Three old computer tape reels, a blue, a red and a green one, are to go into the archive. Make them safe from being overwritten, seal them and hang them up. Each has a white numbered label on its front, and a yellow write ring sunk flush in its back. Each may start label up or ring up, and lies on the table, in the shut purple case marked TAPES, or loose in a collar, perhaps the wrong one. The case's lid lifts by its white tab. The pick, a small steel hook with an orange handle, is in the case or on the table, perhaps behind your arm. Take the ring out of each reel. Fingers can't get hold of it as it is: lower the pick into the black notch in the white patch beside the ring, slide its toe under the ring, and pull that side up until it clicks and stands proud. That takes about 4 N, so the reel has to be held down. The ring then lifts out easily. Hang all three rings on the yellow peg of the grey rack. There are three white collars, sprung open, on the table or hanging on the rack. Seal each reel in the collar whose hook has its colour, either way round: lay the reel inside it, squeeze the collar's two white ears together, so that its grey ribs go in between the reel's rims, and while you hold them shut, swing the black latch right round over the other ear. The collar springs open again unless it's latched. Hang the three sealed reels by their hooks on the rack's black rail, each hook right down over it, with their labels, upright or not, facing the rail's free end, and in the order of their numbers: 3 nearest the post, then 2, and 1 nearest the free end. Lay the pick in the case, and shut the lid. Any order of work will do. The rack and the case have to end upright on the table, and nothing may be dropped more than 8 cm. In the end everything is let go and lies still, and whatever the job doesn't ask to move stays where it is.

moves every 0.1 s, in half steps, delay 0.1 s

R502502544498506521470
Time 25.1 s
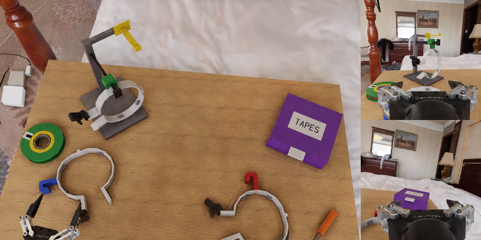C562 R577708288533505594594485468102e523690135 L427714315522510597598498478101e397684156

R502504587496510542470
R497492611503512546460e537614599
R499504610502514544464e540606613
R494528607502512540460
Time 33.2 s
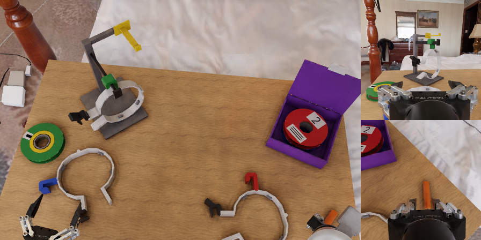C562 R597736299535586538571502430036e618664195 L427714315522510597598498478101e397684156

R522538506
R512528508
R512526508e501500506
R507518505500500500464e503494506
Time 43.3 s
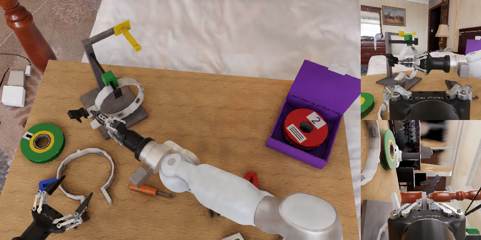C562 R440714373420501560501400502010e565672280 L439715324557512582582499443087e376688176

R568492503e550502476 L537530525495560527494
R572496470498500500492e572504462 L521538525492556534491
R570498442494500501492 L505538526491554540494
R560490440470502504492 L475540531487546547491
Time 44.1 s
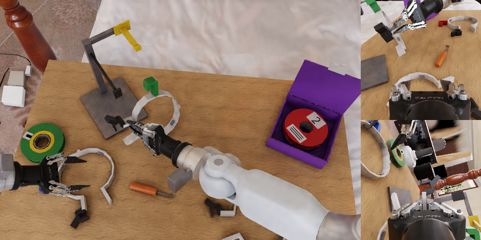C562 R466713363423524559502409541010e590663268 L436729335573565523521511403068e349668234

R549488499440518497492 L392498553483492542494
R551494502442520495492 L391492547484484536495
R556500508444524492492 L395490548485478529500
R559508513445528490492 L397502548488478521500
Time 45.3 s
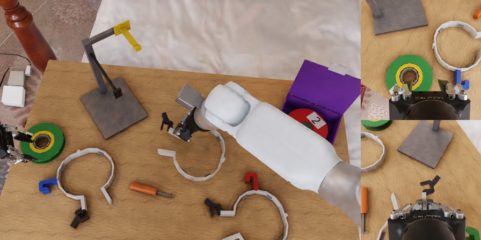C562 R498730364463590522551500586010e581635279 L399731352538591516536502407060e352664251

R552510525495516487492e459452512 L496502499
R521496514501504496492
R503496504
R500496502
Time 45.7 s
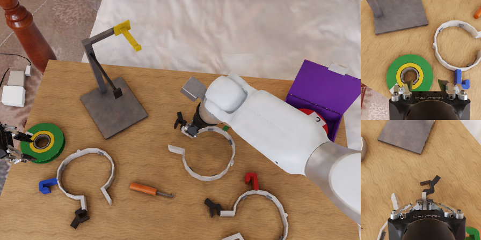C562 R506733367472594520561501580010e572623282 L398731352537591516536502407060e351662251

R500496502
R500496502
hold
hold
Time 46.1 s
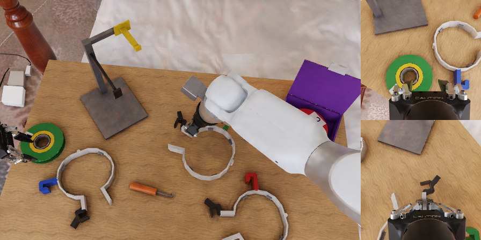C562 R506732367472594520561501579010e572623282 L398731352537591516536502407060e352662252

hold
R500524502502500498492 L507518503
R500544502 L514534508
R497550496 L517538505
R500542498e474498511 L513530502
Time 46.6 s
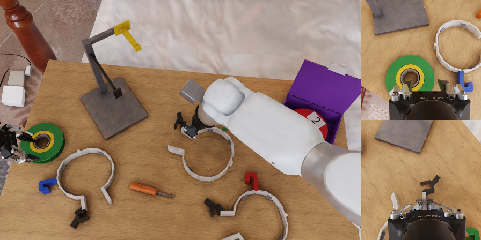C562 R506737367473594521561500579010e570625283 L400734353537591517536503407060e352664252

R500532502e470488512 L506520501
R509524502 L504516501e499494504
R507510505 L506516501e499492504
R504506501 L502516500
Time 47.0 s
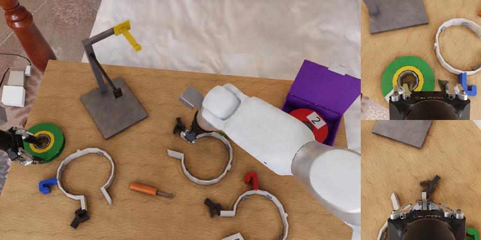C562 R505742367473594521561500579010e566624285 L402739354538591516536502407060e353665253

R502506500e484488503 L502514500
R502506500e480484504 L504514501
R504506499 L508516500
R504506499 L508516500
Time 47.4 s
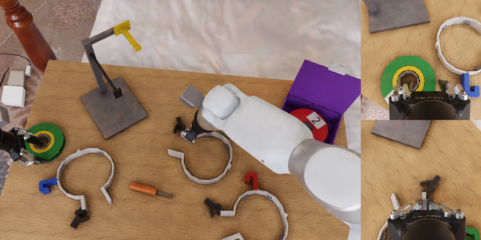C562 R505742367473594521561500579010e565622285 L402740354537591517536503407060e353665254

R504506497 L504512499498498500460
R504506497 L500506498498498500460
R504506497 L500504498500500500460
R504504499 L500504498500500500460
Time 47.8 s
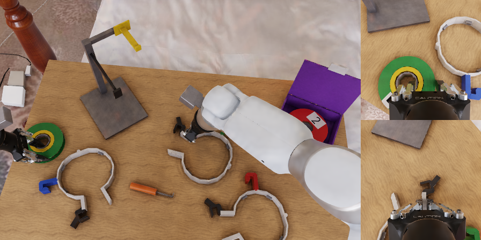C562 R505742368473594521561500580010e565623285 L403742355537591517536502407043e354666255

R504504499 L500504498500500500460
R504506497 L500504498500500500460
R504506497
R504506497
R504504499
R504504499
R504506497
R504506497
R504504497
R504504499
R504506499500500498520 L500472498
R504504497500500498520 L500438498
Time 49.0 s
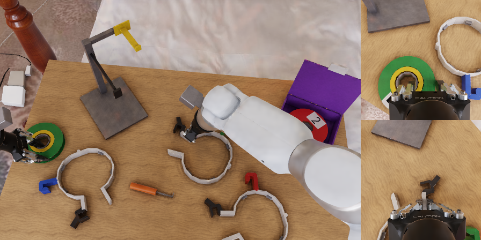C562 R505742368473594521561500580011e565623285 L403742354538591516536502407043e353665254

R502504498500500498516 L510410500504514489490
R496498499500500500505 L520404500510528478490
R505466493e500464492 L542414488512534469490
R516434487500498502500e514440479 L565420476515538462490
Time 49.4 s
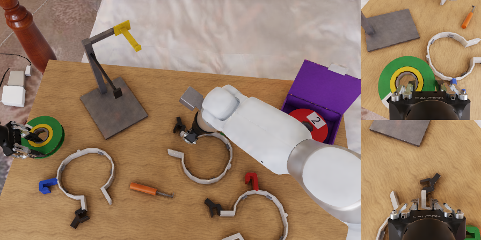C562 R506743367474594520561500579027e565621285 L407726352549586513523501403043e352662254

R517412484504492522507 L583430466514536465490
R518412476505488540507 L586438461511532470490e498490498
R518420466507486549511 L594440460511530473490e498490500
R503422463508484555508 L592446458512526475490
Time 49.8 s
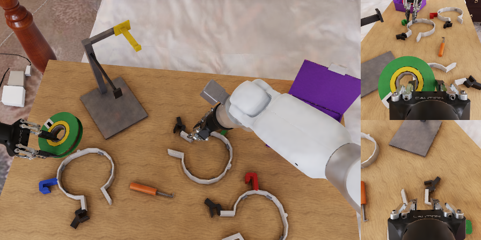C562 R509726362454587520554509584034e577614277 L424712345571570505499508400043e352662253

R500428459507486558511 L597446455511524473490
R498432460507486558507 L597446455510524476490
R498434456509486557510e572572452 L600446457510524476490
R498432460509488559507e561582458 L601444454511524473490
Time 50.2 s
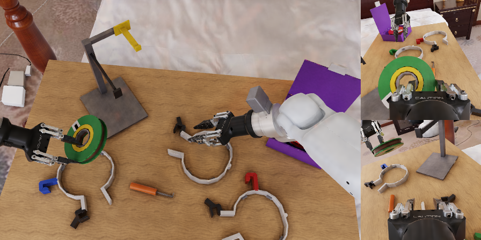C562 R508710353421559517536523590045e594621266 L443702336582557496484516403043e353663254

R498430460508488562509 L599446455511522473490
R498430458509488559506 L599446455509520474490
R499426453511490557508 L601444454509520474490
R499420451509490557505 L601444452509520474490e521524526
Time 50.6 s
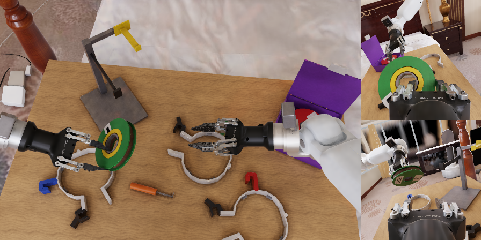C562 R507694344402518510515528595055e602636260 L463692327590541487474526407043e356668257

R498416447509490557500e516576475 L599442453511522471490e526528532
R498414447510490553500e513576471 L599444453511522471490
R500450469506496531500 L599444455509520470490
R499484492502500510500 L597440453510520468490
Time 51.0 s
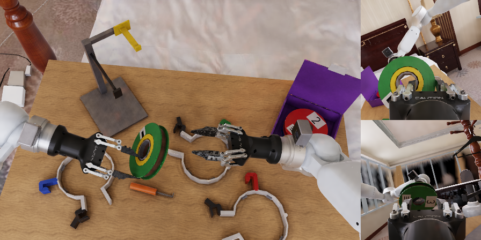C562 R507678333402481503498524597058e605649255 L483682318594524476468538413043e361675263

L558462471506512480490
L518484488503506493490
L500492502
L500494502
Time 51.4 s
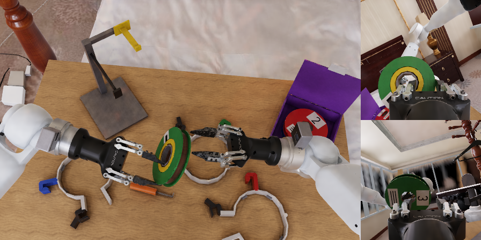C562 R507677333402479503498524597058e606651254 L492676313594515469466545417043e367681267

L500494500
L500496500
L500496500
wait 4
R479498498
R463498497499500496500
R462498493
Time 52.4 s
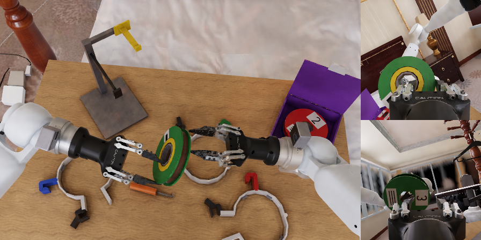C562 R505677333402479504499524597058e606650255 L493676313594514469466545418043e367681267

R469492496
R471496497
R475496497e498512500
R483498497e500512498
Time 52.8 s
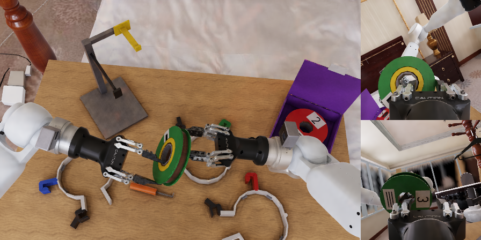C562 R499676333402480504499524597058e605650256 L492675313594514469466545418043e367681267

R488496500
R486498501
R483498497
R481498497
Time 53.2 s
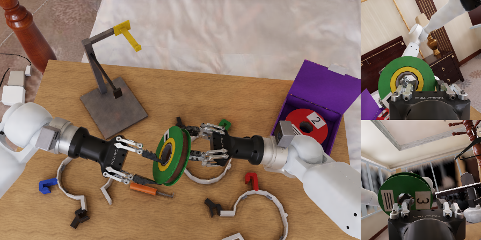C562 R497676333402480504499524597058e605651256 L492675313594514469466545418043e367681267

R485496499
R489496498500498500460
R496498499500500498460
R498498500500500498460
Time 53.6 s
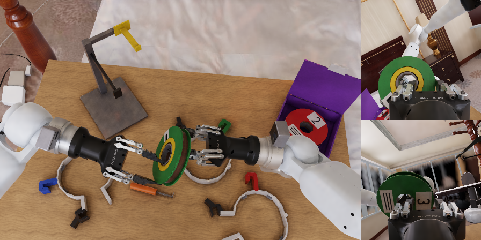C562 R494676333402480504499525597046e604651256 L492675313594514469466545418043e367681267

R498498500502498500460
R498500500502498500460
R498500498500500500460
hold
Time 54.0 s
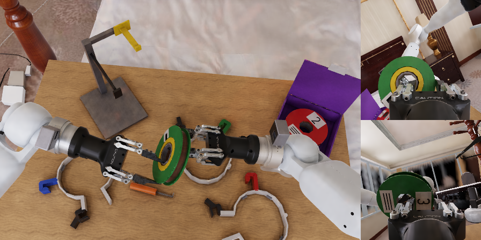C562 R494675333402480504499524597043e604651257 L492675313594514469466545418043e367681267

hold
hold
hold
L500500500498500500515
L500500500498500500515
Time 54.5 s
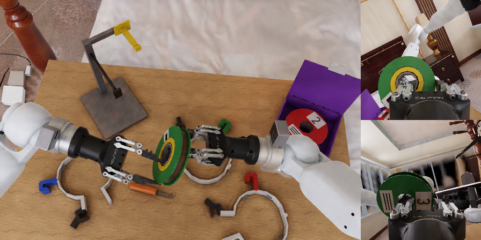C562 R494675333402480504499525597043e604651256 L492675313594514469466545418043e367681267

L500500500500500500513
hold
R503500504
hold
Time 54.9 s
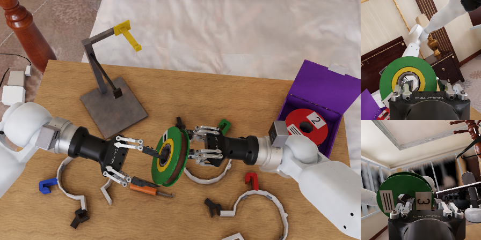C562 R494675332402480503498524597043e604651257 L493675313594514469466545417057e367680267

hold
L467496510
L435492521
L416506538493492516495
L414524541488488531495
L437558534487488537491
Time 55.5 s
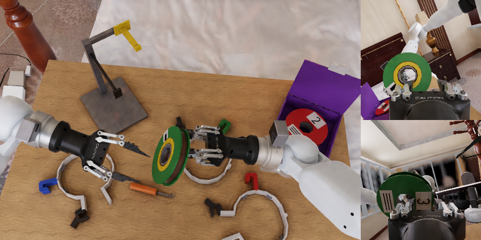C562 R494675333402480504499524597043e604651257 L480676317593520470464539415054e363676265

L459592528485488539493e486466501
L477608517484490536491e493478503
L483610519490488532494
L489610516491490530493
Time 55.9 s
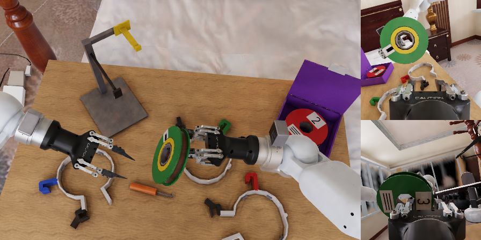C562 R494675333402480504499524597043e604651257 L472694323587542475463522409044e361670265

L492608514491490528500
L494608513493490528495
L492608514493490528500
L490608514493490530500
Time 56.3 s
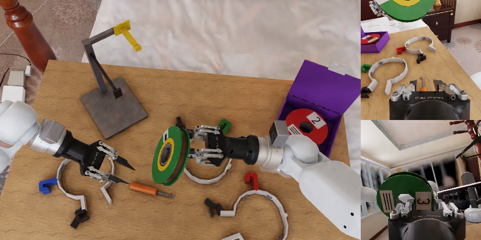C562 R494675333402480504499524597043e604651257 L470717326578559479467510406037e362672267

L489608516494490532500
L495562507497494519500e509498515
L500516500e501492506
hold
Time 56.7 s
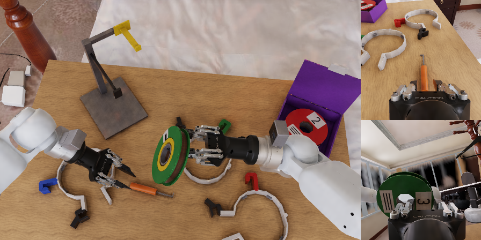C562 R494675333402480504499524597043e604651257 L469734329568570481471502404036e365674270

hold
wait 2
L518520497
L535540493
L536540487
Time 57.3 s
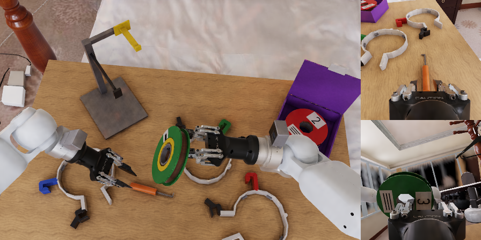C562 R494675333402480504499524597043e604651257 L471736329568571482472503404036e366674270

L522530490
L515522495
L517524493
L511516494498500500464
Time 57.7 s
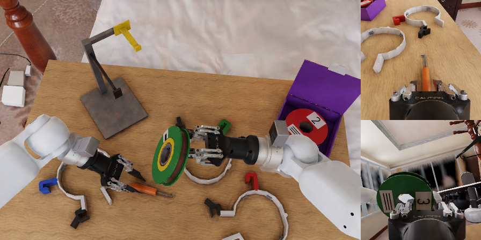C562 R494675333402480504499524597043e604651257 L476741327568571481471503404036e368677271

L504508497498500500464
L498504500498500500475
L500502500500500500484
L500502500500500500484
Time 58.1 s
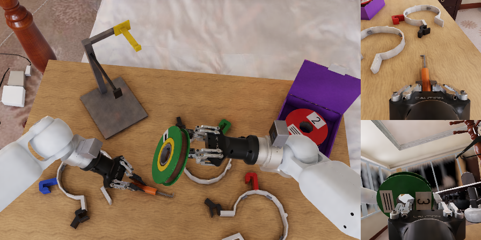C562 R494675333402480504499524597043e604651257 L477742327568570481471502404017e369678272

L500502500500500500484
L498464500
L498426500
L498398509523502494490
L496398511545506489490
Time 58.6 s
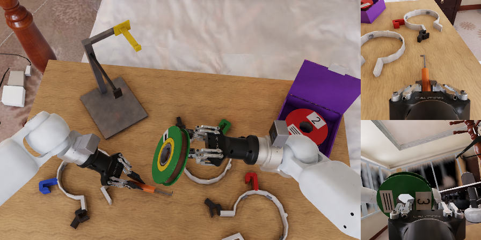C562 R494675333402480504499524597043e604651257 L476734327569571482471504404017e366675271

L491414504555512490490
L492426501559516489490
L488434502560518493490
L488436502560518495490
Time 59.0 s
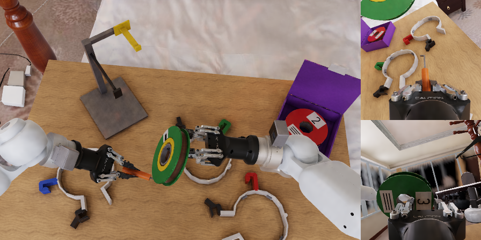C562 R494675333402480504499524597043e604651257 L474717330573568505466543416017e357666261

L490434502560520497490
L488438500559522499490
L489438504559524499490
L489442504557526501490
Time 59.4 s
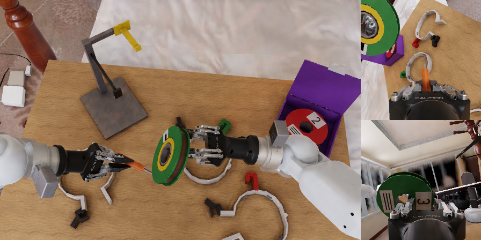C562 R494675333402480504499524597043e604651257 L471704331577560523457575450017e350656251

L489440504555526502490
L489440504555526502490
L487442507557524501490
L487442507557524501490
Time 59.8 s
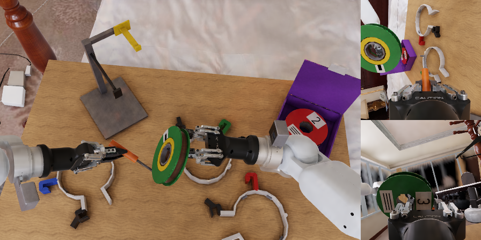C562 R494675333402480504499524597043e604651257 L469694333581551531450586488017e347649244

L489444504555526502490
L489444506555526500490
L486446511556524495490
L484448513556522493490
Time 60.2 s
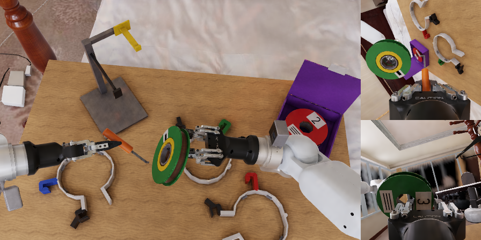C562 R494675333402480504499524597043e604651257 L467680334588535533454579540017e346643239

L486452513555520490490
L488450512554522486490
L490456512551522480490
L492454514552520476490
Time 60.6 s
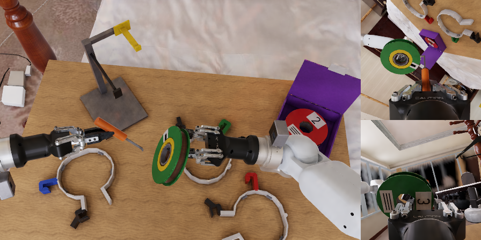C562 R494675333402480504499524597043e604651257 L465669335595513527470557576017e346644240

L496462513549520470490
L500462512546520465490e528604550
L518484511534516467490e538614550
L535492512527512470490
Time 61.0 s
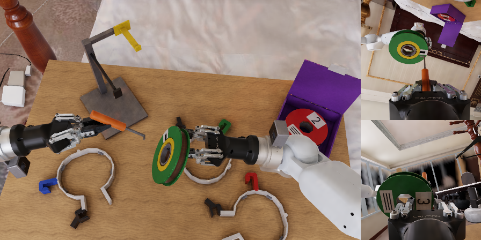C562 R494675333402480504499524597043e604651257 L465662336598488513492533594017e349657248

L545508504513506485490
L547518501503500495490
L528512497
L511502494
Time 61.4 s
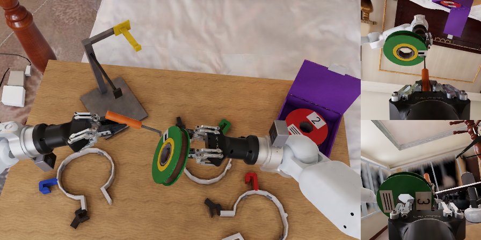C562 R494675333402480504499524597043e604651257 L474665337597475506499522598017e356671255

hold
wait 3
L504500499504502499490
L508502499509504502490
L508502500504502501490
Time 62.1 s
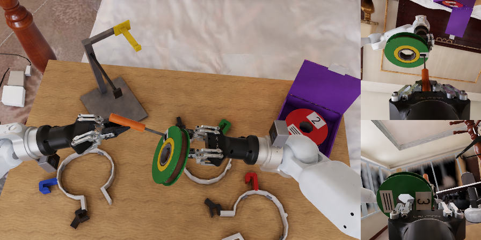C562 R494675333402480504499524597043e604651257 L475665336597475505501520598017e356672255

L508502500
L510506500
L510506498
L510506498
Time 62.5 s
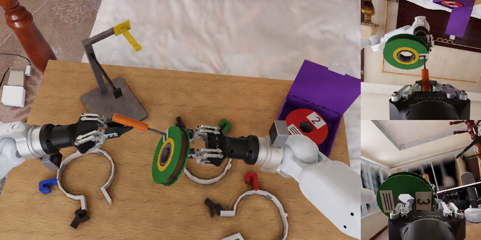C562 R494675333402480504499524597043e604651257 L476666336597475504501519598017e357673257

L510504498
L507504497
L506504499
L506504499
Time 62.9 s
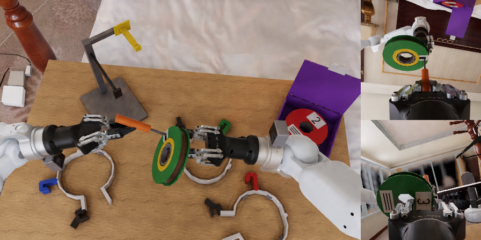C562 R494675333402480504499524597043e604651257 L478666336597475504501519598017e358674257

L506504499
L506502499
L506502499
L504502497
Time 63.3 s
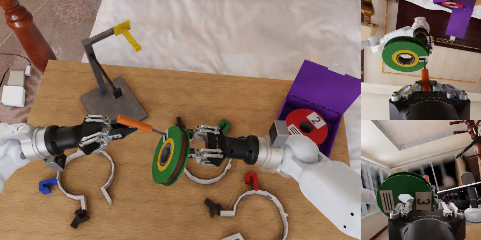C562 R494675333402480504499524597043e604651257 L479667336597475504501519598017e358675257

hold
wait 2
L501500496
L500498490
L499498486
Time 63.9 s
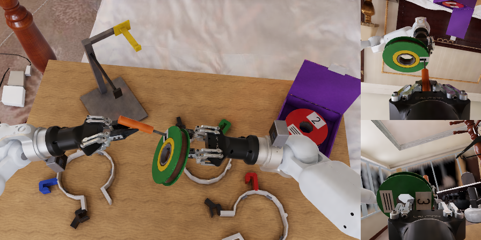C562 R494675333402480504499524597043e604651257 L479667336597475504501519598017e358675257

L499496486
L494494491
L489492496
L486490501
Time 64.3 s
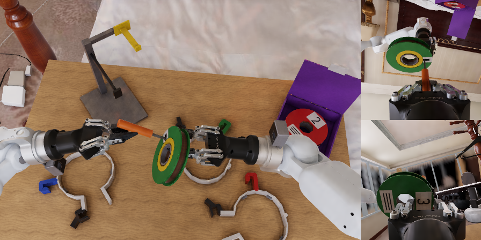C562 R494675333402480504499524597043e604651257 L478666334597475504501519598017e357673256

L486490503
L490494510
L493498518
L489494518
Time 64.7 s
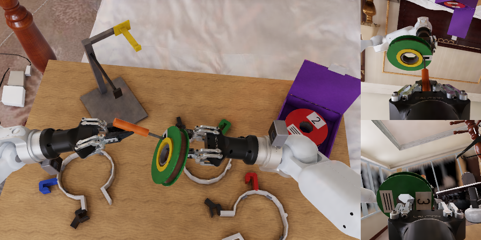C562 R494675333402480503498524597043e604651257 L477666334597475504501519598017e356672255

L482490514
L465480511
L451470511
L465478511
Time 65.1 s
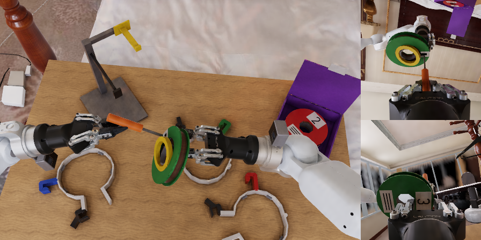C562 R494675333402480504499524597043e604651257 L472663336597475503502520598017e356672255

L487492507
hold
hold
L482484512485488485490
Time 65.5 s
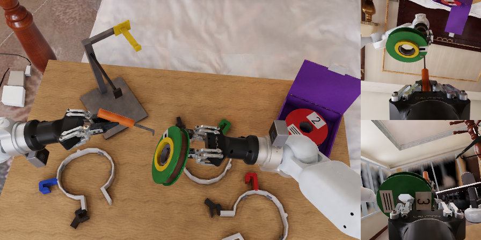C562 R494675333402480504499524597043e604651257 L469662337597475504501519598017e355669254

L464470523469474467490
L459486522459470465490
L463494519457472467490
L467510520454474472490
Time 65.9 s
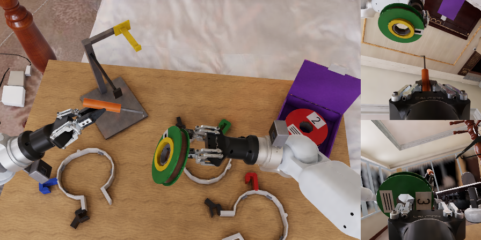C562 R494675333402480504499524597043e604651257 L462657343586458529490542590017e351665247

L469520520450476475490
L475534519449478477490
L479544518447480477490
L486558513445482480490
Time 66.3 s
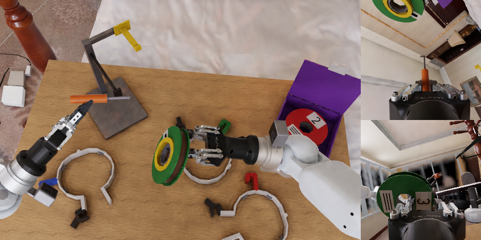C562 R494675333402480504499524597043e604651257 L454661349569460560486574566017e347657241

L490566510444484482490
L497574505442488483490
L500580502440490485490
L507586497441492487490
